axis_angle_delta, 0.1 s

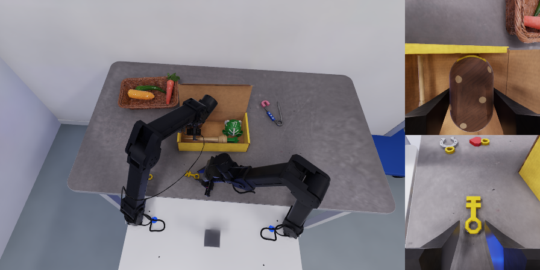R 184 68 20, 16 75 -64, 98 -22 -1, 35. L 418 114 78, 43 20 -88, 89 5 45, 56. Camera -160 45 957, 50 2 -86, 7 -100 2

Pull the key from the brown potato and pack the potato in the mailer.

right position: 0.1 0.1 1.8; rotation: 0.79 -0.60 -0.10 0.9; gripper: 3.5
left position: 0.6 -0.1 -0.9; rotation: 0.36 -0.30 -0.88 0.4; gripper: 1.6
